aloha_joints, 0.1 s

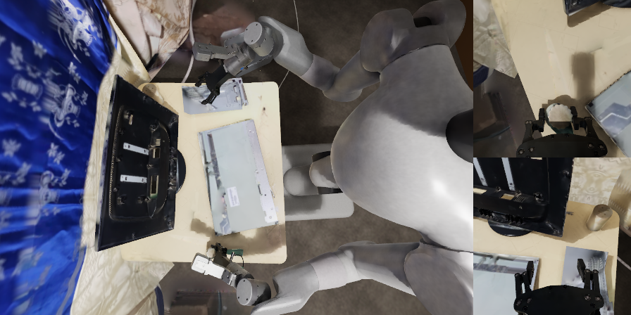R joints -7 15 23 -118 -9 55 50, 455 -314 213, 77 25 -59, 29 -96 -3, 70. L joints -1 12 -7 -96 33 48 -53, 465 276 59, 55 -19 -81, -43 -90 -9, 42. Camera 355 61 839, -1 -20 -98, -100 7 0
[-0.018, 0.207, -0.115, -1.684, 0.579, 0.842, -0.926, 0.60, -0.130, 0.255, 0.399, -2.051, -0.163, 0.958, 0.871, 1.00]

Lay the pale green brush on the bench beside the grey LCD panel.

[-0.014, 0.180, -0.135, -1.640, 0.590, 0.790, -0.910, 0.00, -0.130, 0.255, 0.399, -2.051, -0.163, 0.958, 0.871, 1.00]
